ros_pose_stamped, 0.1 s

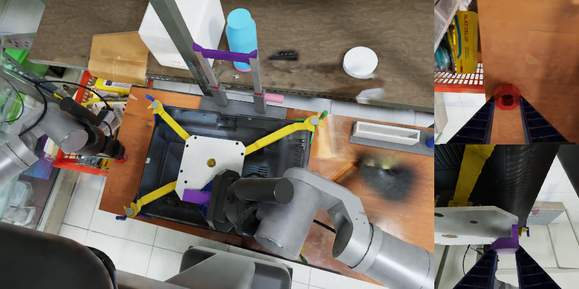R 199 1 192, 1 63 -78, -100 1 -1, 28. L 287 342 15, 0 0 -100, 4 -100 0, 38. Camera 179 -173 854, 22 23 -95, 18 -96 -20
right_pose: {position: {x: 0.1989, y: 0.0012, z: 0.1923}, orientation: {x: -0.664, y: 0.670, z: 0.231, w: 0.238}}
right_gripper: {position: 0.0279}
left_pose: {position: {x: 0.2872, y: 0.3416, z: 0.0151}, orientation: {x: -1.000, y: -0.022, z: -0.001, w: 0.002}}
left_gripper: {position: 0.0376}

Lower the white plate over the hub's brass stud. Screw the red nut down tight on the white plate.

right_pose: {position: {x: 0.1992, y: 0.0006, z: 0.1865}, orientation: {x: -0.663, y: 0.671, z: 0.231, w: 0.237}}
right_gripper: {position: 0.0000}
left_pose: {position: {x: 0.2871, y: 0.3415, z: 0.0152}, orientation: {x: -1.000, y: -0.022, z: -0.001, w: 0.002}}
left_gripper: {position: 0.0000}
